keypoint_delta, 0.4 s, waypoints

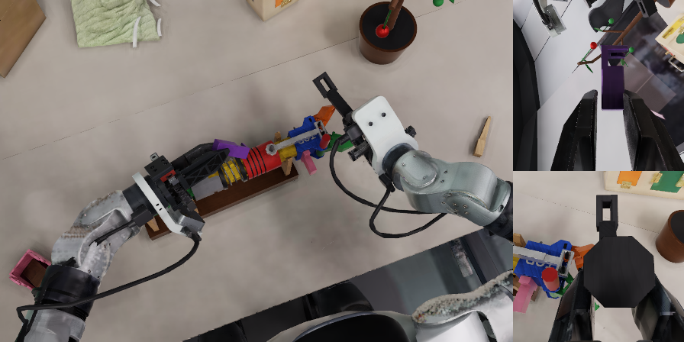R 146 785 319, -38 54 75, 82 -18 55, 22. L -52 714 247, 81 1 59, -46 64 62, 16. Camera 940, 0 96 30, 100 0 0

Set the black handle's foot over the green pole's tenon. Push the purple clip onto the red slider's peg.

R500500500518495513483503489 L536475523513566453502596467
